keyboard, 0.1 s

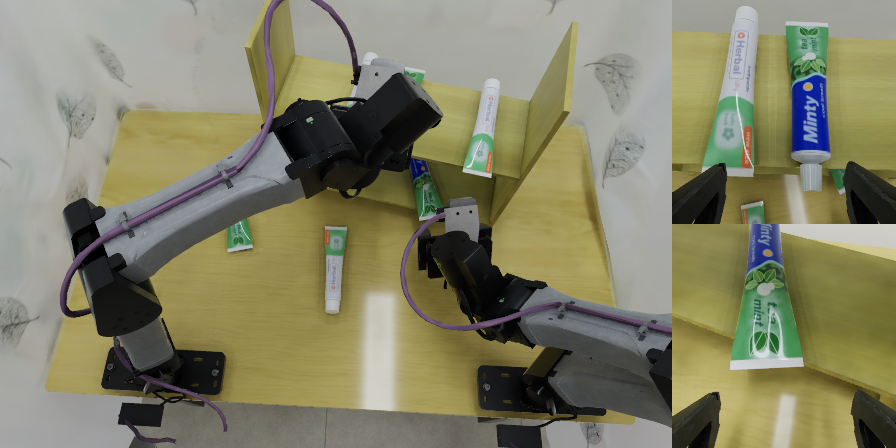R 177 798 348, -8 55 83, 99 -4 12, 69. L 46 581 412, 19 67 72, 97 -3 -22, 61. Camera 893, -2 91 41, 100 2 0

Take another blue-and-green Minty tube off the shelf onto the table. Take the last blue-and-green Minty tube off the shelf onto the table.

R> a1 L> d2 f1 w3 x1
